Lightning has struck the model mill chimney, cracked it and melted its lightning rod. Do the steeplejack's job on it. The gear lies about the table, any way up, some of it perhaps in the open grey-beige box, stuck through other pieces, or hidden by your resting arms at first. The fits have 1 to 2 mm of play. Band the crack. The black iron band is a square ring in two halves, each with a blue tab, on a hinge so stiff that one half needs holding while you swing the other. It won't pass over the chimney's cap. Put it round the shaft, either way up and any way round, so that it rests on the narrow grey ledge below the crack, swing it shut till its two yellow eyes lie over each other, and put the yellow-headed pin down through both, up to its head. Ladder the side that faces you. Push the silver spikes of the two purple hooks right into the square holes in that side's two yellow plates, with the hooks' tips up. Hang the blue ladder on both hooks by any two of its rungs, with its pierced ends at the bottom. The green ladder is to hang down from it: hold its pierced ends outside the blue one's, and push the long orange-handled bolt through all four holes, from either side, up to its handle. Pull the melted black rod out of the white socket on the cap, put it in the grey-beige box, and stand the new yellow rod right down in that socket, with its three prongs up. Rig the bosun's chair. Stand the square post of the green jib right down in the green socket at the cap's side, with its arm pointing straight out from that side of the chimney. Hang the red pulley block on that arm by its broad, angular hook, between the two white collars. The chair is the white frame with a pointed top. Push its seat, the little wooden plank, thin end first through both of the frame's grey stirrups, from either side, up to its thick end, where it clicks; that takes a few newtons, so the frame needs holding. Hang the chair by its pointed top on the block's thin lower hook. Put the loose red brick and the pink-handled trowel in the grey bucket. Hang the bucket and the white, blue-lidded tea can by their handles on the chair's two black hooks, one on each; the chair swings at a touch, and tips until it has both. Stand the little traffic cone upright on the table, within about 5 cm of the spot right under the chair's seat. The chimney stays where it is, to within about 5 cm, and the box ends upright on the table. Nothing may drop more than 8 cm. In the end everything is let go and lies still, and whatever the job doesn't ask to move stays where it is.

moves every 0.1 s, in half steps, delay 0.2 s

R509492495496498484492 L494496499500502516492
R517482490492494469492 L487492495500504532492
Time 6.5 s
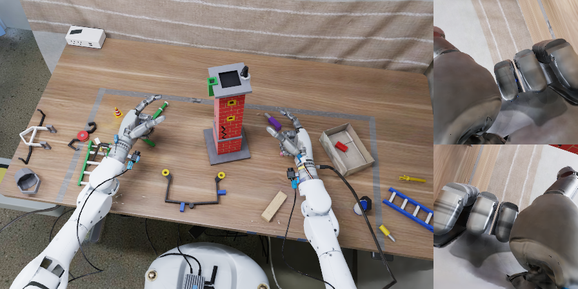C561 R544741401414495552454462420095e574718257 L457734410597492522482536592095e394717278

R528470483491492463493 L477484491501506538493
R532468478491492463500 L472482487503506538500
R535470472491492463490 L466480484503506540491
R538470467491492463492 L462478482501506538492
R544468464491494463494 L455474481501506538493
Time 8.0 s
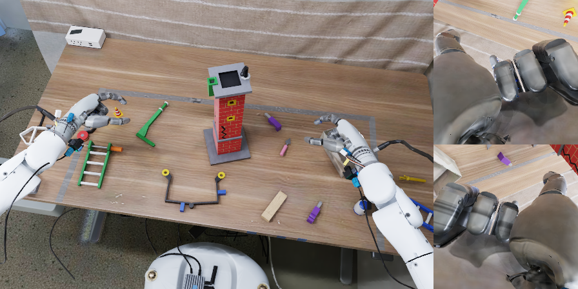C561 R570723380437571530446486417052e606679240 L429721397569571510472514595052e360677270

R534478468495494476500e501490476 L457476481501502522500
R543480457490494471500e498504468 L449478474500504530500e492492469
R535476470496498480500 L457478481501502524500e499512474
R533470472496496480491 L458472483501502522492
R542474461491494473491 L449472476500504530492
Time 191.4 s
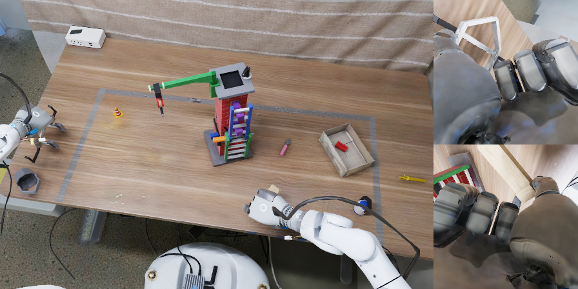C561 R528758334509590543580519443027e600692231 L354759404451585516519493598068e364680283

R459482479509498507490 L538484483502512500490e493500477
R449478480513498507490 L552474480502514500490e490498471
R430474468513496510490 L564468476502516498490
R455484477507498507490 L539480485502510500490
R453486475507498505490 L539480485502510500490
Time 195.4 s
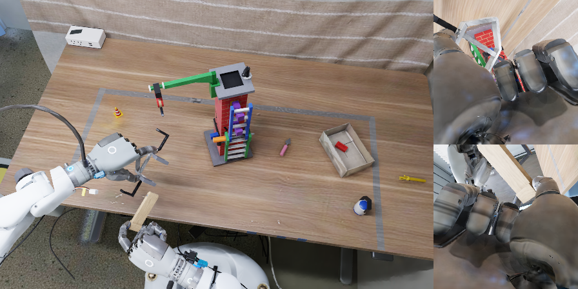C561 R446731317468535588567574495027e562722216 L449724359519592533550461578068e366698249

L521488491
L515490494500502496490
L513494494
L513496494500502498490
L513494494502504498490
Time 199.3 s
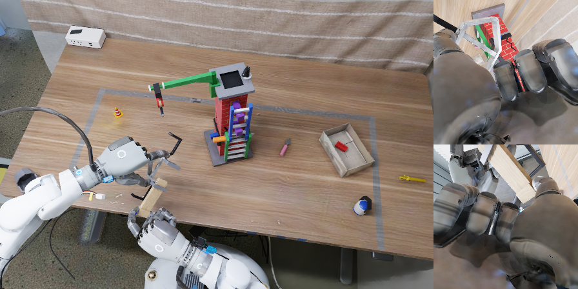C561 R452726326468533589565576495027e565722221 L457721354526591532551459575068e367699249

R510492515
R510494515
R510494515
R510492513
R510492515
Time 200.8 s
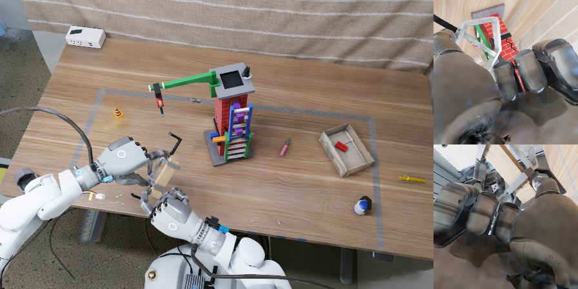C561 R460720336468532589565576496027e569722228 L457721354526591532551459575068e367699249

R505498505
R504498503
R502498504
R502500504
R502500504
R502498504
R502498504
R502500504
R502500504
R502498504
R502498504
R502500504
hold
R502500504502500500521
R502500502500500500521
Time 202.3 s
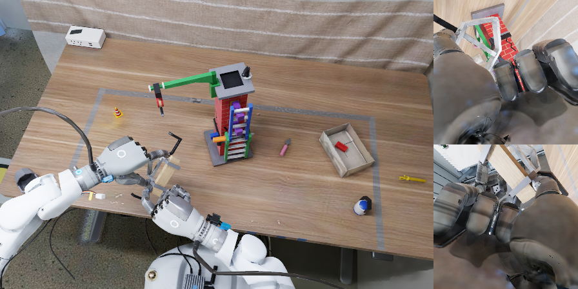C561 R460719338467533589565576496027e569722230 L457721354526591532551459575068e367699249

R502502502500500500511
R498502496
R493504491
R493504491
R495504493
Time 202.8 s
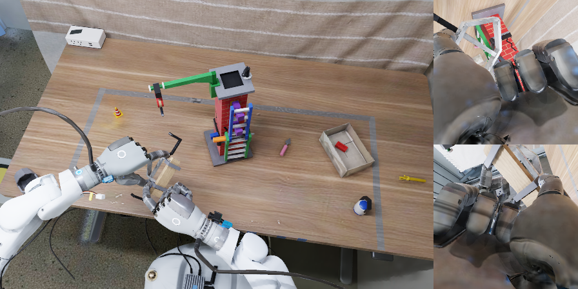C561 R462719339468531589565576496042e570722229 L457721354526591532551459575068e367699249

R500498466
R507492439
R506494453
R526490465493502495500
R546478466491504491500
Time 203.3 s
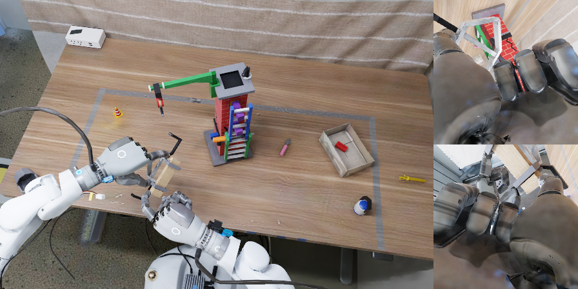C561 R461718332467532589564576497042e572719225 L457721354526591532551459575068e367699249

R560474483490504487500 L501498506507500505490
R569484508488504483500 L503498510516500512490
R576486525490504483500 L507494509520500514490
R553488520496504486500 L509492505513500508490
R551498526494504487494 L506494503513500508490
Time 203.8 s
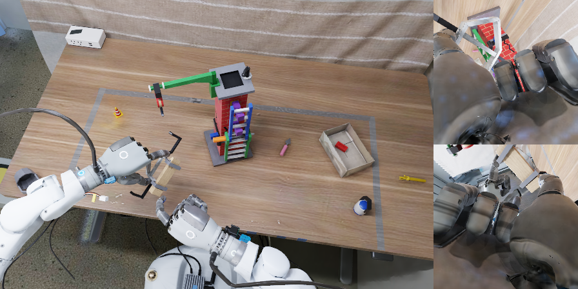C561 R475714329473545585571569486042e584710223 L457721356518590540554456572068e367699249

R558506529488504487494 L505496507518500512490
R572506542492506483500 L509494507518502514490
R552504532496504486500e531468522 L509496505511502509490
R550510534497504488500e527470523 L507494505513502508490
R555518538493504489500 L505494509518500514490
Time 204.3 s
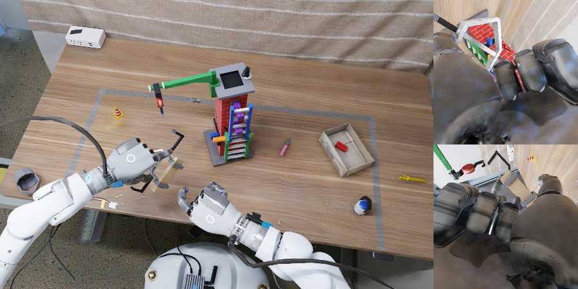C561 R487715334480554582577560480040e592704227 L458721358510586551559454567068e368700249

R566522546490506485500 L507494507520500514490
R549512536495504489500 L508494503513500508490
R547514537495504491500 L508496503513500508490
R549524538491504489500 L505496509518500514490
R560526549492506487500 L509494507518502514490
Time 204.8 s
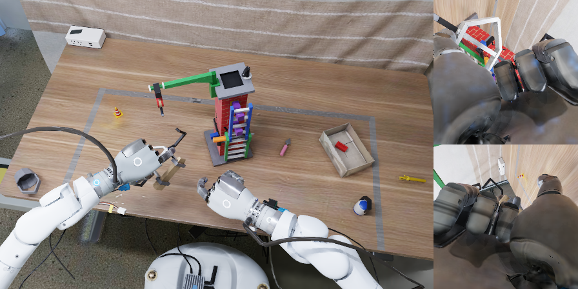C561 R500720343487562577582551473040e597697234 L458720360500577564564451559068e368700249

R543516537495504491500 L508494503511502509490
R540520533493502491493 L509492505513502508490
R547526539493502489493 L505492509518500514490
R556530548493504489500 L509494509518500514490
R539520536493504493500 L509496505513502508490
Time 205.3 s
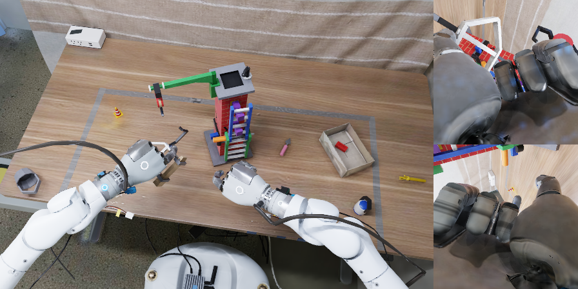C561 R512727352495568573585541467032e599694241 L459719363491567574570451552068e368701249

R538520534493504493500 L509496505513502508490
R545526539493502491500 L505494507518500514490
R554532546491504489500 L509494507518500516490
R539520536495504491500 L508494503511500509490
R537518536495502493500 L507494505511502509490
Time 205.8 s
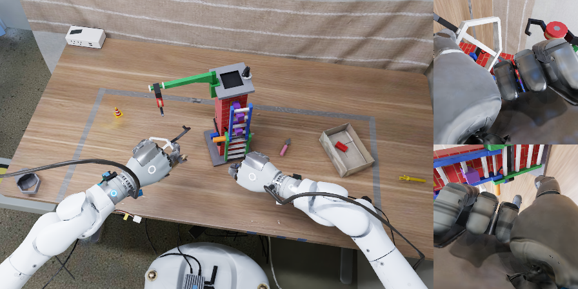C561 R522733360502573568587532463032e600693248 L460718365485555582575452546068e369701249

R543526539493502491500 L505494509518500514490
R554530548491504489500 L507494509520500516490
R537518536493504493500 L508496503511502509490
R537516538495504493500 L507496505511502509490
R543524541493502491500 L505492509518500514490
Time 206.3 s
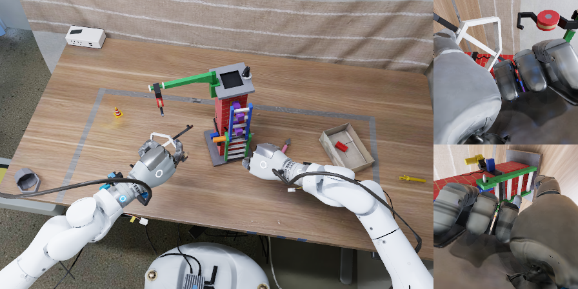C561 R532740368510577562588522458032e599692257 L461716367479541589580455539068e369702251

R552528546491504489500 L507496507518500514490
R535516536493504493500 L506498503511500509490
R537514536493502493500 L505498505513500510490
R545522539491502491500 L501494510518500514490
R552522544491504489500 L505498507516500514490
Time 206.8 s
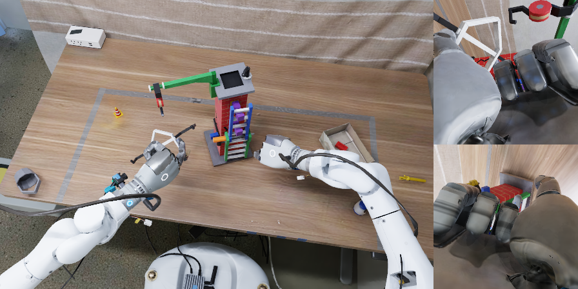C561 R543747377518581556589511455032e597691267 L462715369475524594585460533068e369702252

R535512536495504493500 L505498505511500511490
R528508529495502495500 L505496507516500512490
R527510523495502495500 L501494512520500516490
R527508521495502495500 L503500508518500514490
R514504514 L503500506509500509490
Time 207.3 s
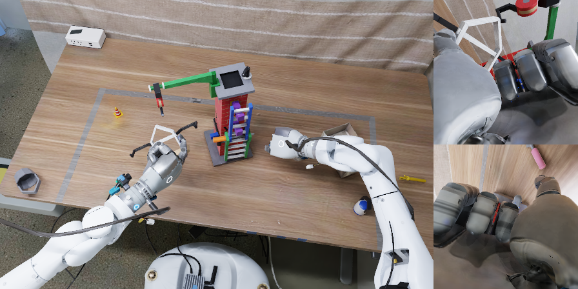C561 R553751385525583551588503452032e594689276 L462713371473508596590465528068e370702254

R505500507 L503500508516500512490
Re506486503 L502492514527500521490
Re506486501 L503500512529500525490
L503498512529500525490
L503500512529500525490
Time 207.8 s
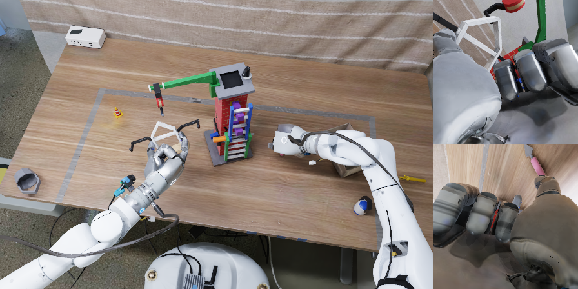C561 R555752387526583549588501452032e593687279 L463712373474485595594475522068e370703256

L501498512529500525490
L501500510529498525490e493484539
L499500510529498525490e490476548
L503500508522502519490
L501502506516502512490
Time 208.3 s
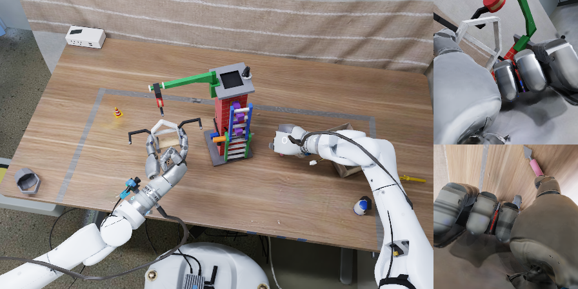C561 R556752387527583549588500452032e594686279 L463710375480454587598491518068e370702262

L500500504509500507490e488466548
L504500503
hold
hold
hold
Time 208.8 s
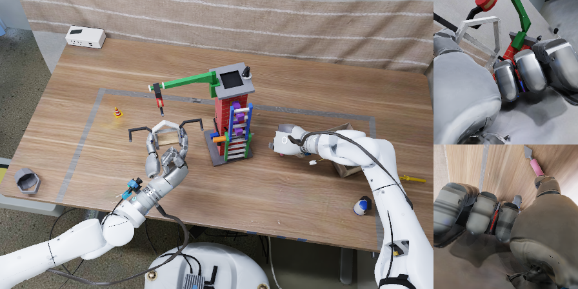C561 R556752387527583549588500452032e594686279 L463711376485445582599497517068e368696271

hold
L497496510496492498490
L494494519493482495490
L497488525497488494490
L497490527e504490530
L492496531e496480535
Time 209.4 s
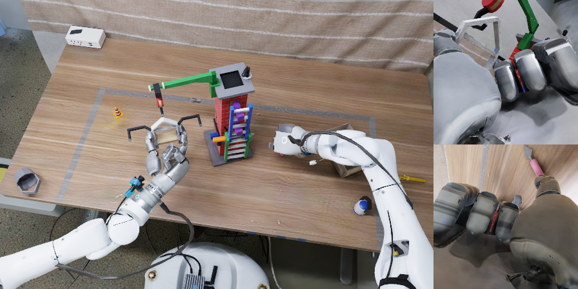C561 R556752387527583549588500452032e594686279 L463710379477448582597496524068e369697273

L494496531
L496498519
L496502517
L498506516
L496508517e500488520
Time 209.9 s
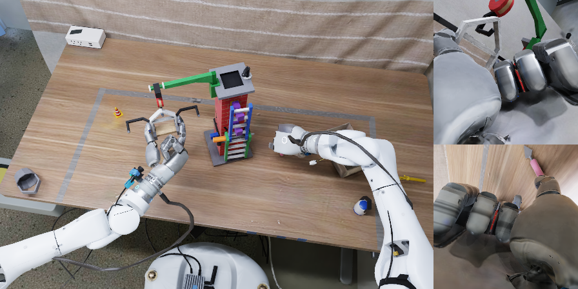C561 R556752387527583549588500452032e594686279 L461710385477448582597496525068e370696277

L499510510e498488520
L499512506
L500514504
L500514504
L500508502
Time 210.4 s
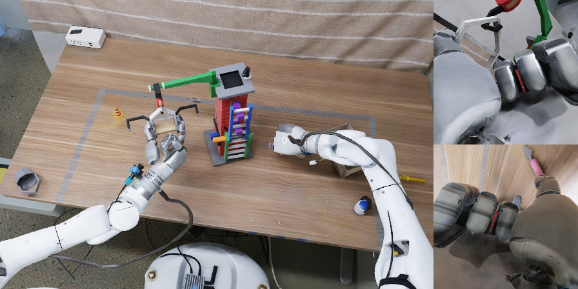C561 R556752387527583549588500452032e594686279 L460712387477448582597496525068e370695280

Le499492510
Le497490510
hold
hold
hold
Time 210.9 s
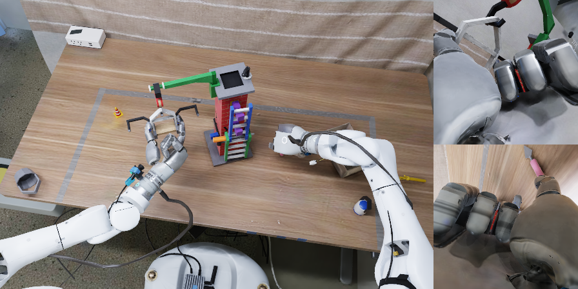C561 R556752387527583549588500452032e594686279 L460714388477448582597496525068e370695281

hold
L500500500498500500524
L500500500498500500524
L500500500500500502519
hold
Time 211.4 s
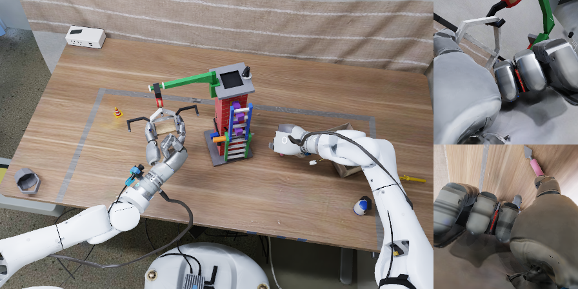C561 R556752387527583549588500452032e594686279 L460714388477448582597496525076e370695281

hold
hold
hold
L509508473
L515516444
L513518456
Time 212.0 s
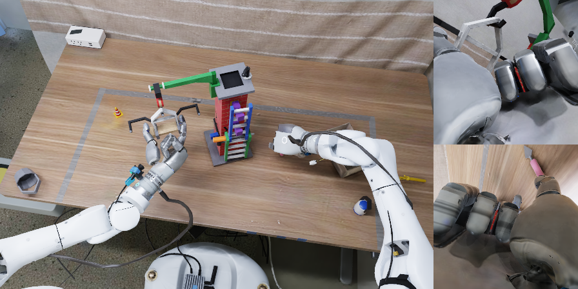C561 R556752387527583549588500452032e594686279 L460714387477448582597496525087e370695281

L514518462489502493500
L517514460484502488500
L522510467478504481500e492486503
L518508484471506477500e491478509
L513496494471506475496
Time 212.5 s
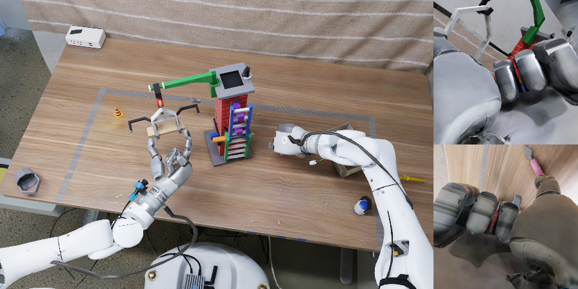C561 R556752387527583549588500452032e594686279 L464718377475456586597493524087e369695278

L511494495471506475500
L507494493471508477500
L503496492469508478500
L495498493469506480495
L491498491469504480495
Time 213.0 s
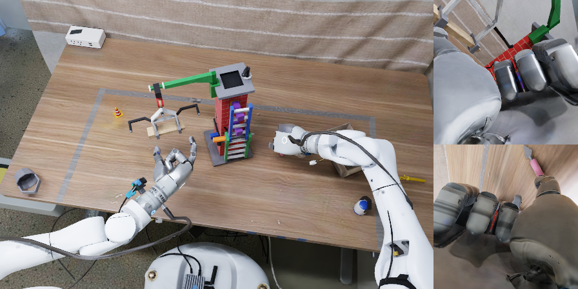C561 R556752387527583549588500452032e594686279 L467721374475493597595478523086e365686279

L483502490468502482493
L478504488468504484495
L468506486468502488500
L460508485467500490500
L454510483465500494493
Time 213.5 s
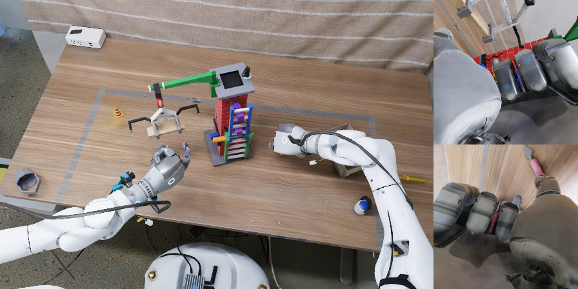C561 R556752387527583549588500452032e594686279 L462725370479528594592472529075e360674276

L445518476459498495493e487480429
L441520475456492485500e490514415
L441514477456484473500e492544404
L441508481461476464500e498568400
L444502491471472461500e505574405
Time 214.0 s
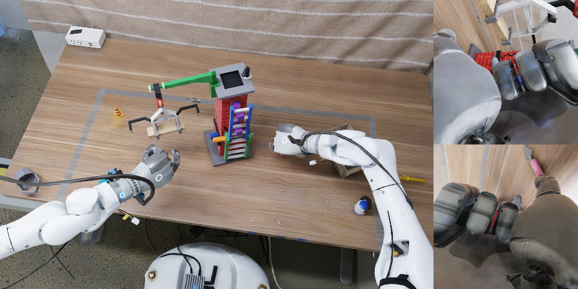C561 R556752387527583549588500452032e594686279 L456729366481550584589473536067e358672267

L460504499482472466500
L481506496486476467500
L479506494484478470500
L477510493482478470500
L459514491477480475495
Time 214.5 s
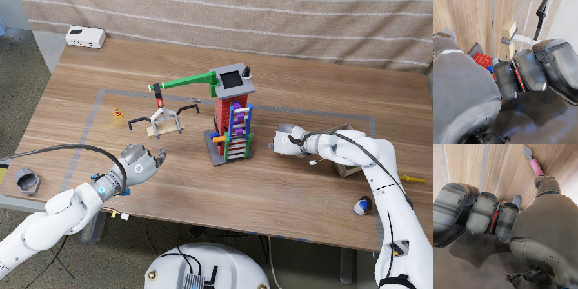C561 R556752387527583549588500452032e594686279 L448730364484572568567458561067e360685251

L442522485469482480495
L436518488474480481500
L444514491477478479500
L456516489481476474500
L461514493485476474500
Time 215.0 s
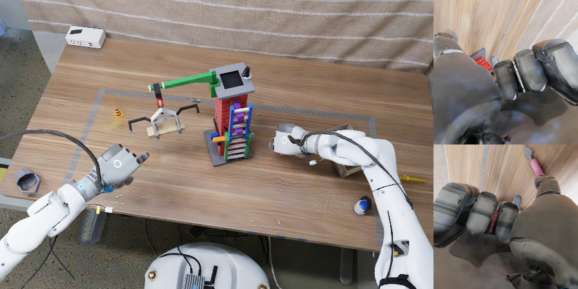C561 R556752387527583549588500452032e594686279 L438734361492588547546461580062e362688241

L465514492484474472495
L465510492486474469495
L465512490486474469500
L465514492486474471500
L465512492488474471500
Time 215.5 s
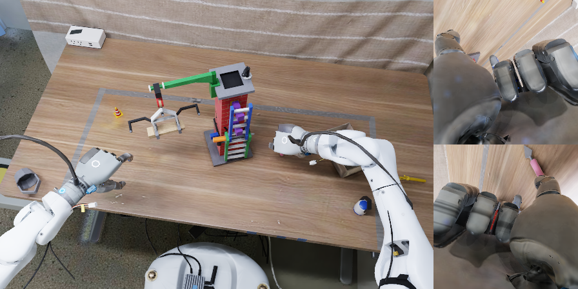C561 R556752387527583549588500452032e594686279 L431736359506593536521463591057e365692232

L465514492488474471500
L463514490486474471500
L461514491486474471500
L456516489486474471495e534520464
L454518487486472471495e536520463
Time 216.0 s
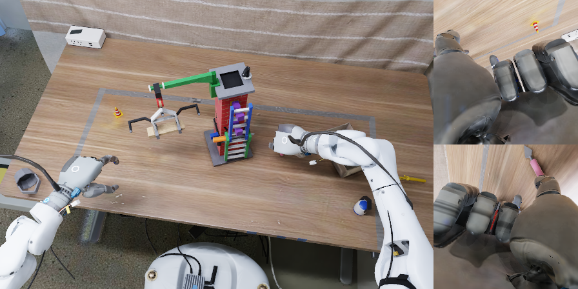C561 R556752387527583549588500452032e594686279 L422739356525592529489474596057e373698222

L452518490486472471500
L454518487486472471500
L452518488487472473500
L452518486487472473500
L452518488489472473496
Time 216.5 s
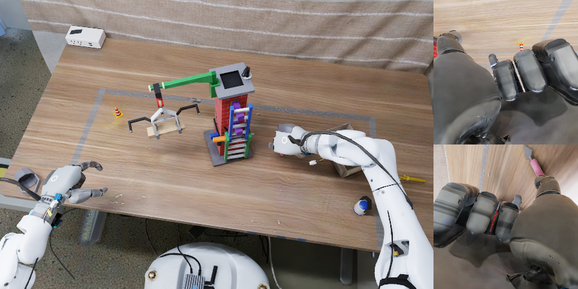C561 R556752387527583549588500452032e594686279 L412743354543587526461491592052e381702214

L452518488488472471500
L452518488488472471500
L452516490489472473500
L454516489491470473500
L454514489493470473500
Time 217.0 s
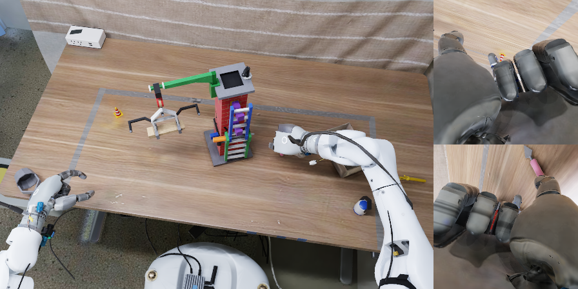C561 R556752387527583549588500452032e594686279 L401747351557577530441513580048e389705209

L454512489493470473495
L455512491493470473495
L457512491493470473500
L459512491495472472500
L457510493495472472500
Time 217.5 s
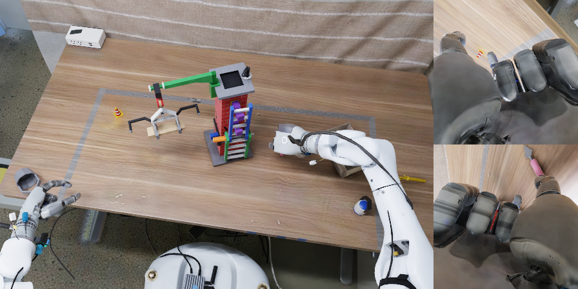C561 R556752387527583549588500452032e594686279 L391750349564565540429532562042e397709207

L455512493495470472500
L457512493495470472495
L457510493497470472495
L455510493497470472500
L455510493497470472500
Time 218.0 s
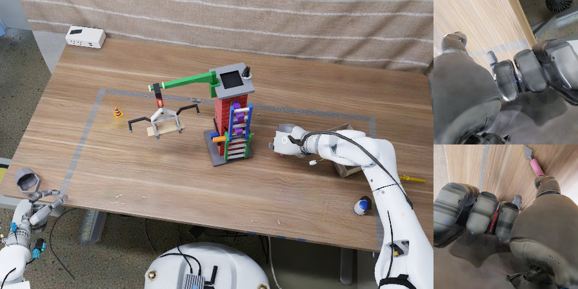C561 R556752387527583549588500452032e594686279 L381754347567551554426553541038e406714208

L455510495497470472500
L457508495497470472500
L457508495497470472500
L455508495497470472500
L455508497497470472500
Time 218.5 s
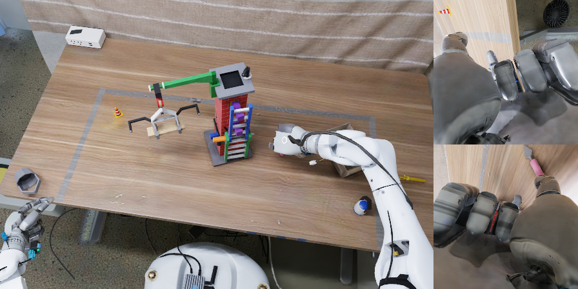C561 R556752387527583549588500452032e594686279 L371758345562537569434573520037e414719214

Re498500502 L472504499498482484500e502510520
L474504499500482482500e498508520
Re498500502 L479508494499488488500e495504509
L473510495498484484500
Re498500502 L481506496499488488500e498506516
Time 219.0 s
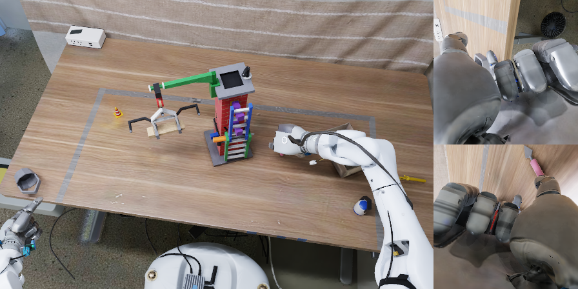C561 R556752387527583549588500452032e594686279 L363760344553527580448585506037e418724222

L475506497498482482500
Re498500502 L481506496496488486500e496506521
L476506501498484482500
L468510498497478474500
L464510500496474468500
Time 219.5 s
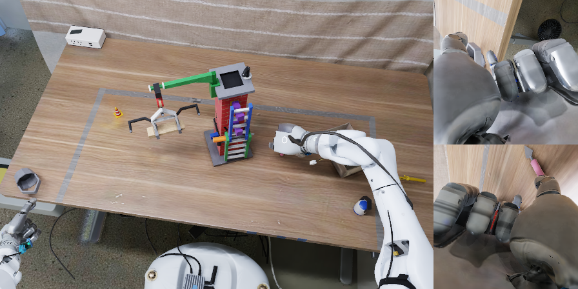C561 R556752387527583549588500452032e594686279 L359761344547522585458591499037e418726228

L466504502498476470500e477506541
L474502501500484482500
L471512491496486484500
L482510498497486478500
L477510497496486480500
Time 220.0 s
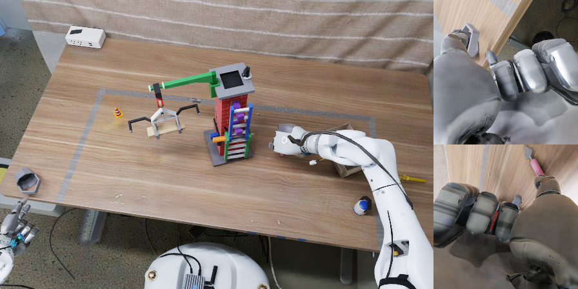C561 R556752387527583549588500452032e594686279 L352763344535514593482598492037e415728239

L483510496497490488500
L488508499498490486500
L488506501498488480500e482498514
L482508502497486478500e478496515
L486508500496490486500
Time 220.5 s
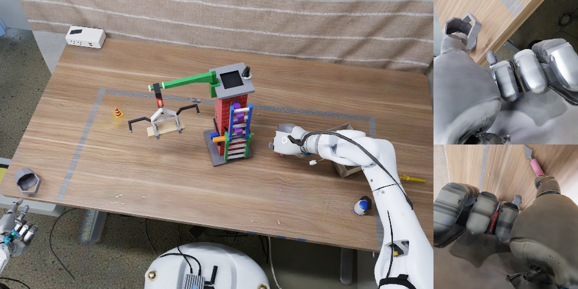C561 R556752387527583549588500452032e594686279 L349765344528512595497599489037e412728242

L494506499497496494500
Le493496491
Le495496489
hold
hold
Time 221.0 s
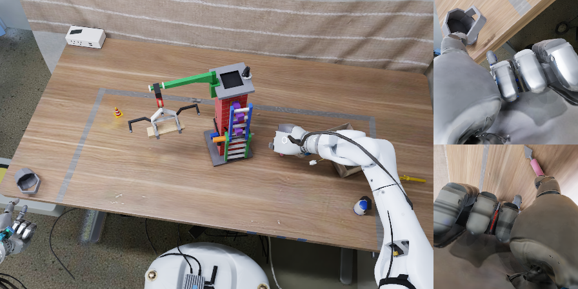C561 R556752387527583549588500452032e594686279 L347766345524512596506599487037e407727242

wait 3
L496502500501496490500
L490504503500490480500
L491516493493494489500e433460428
L504528483490500499500
L507512493
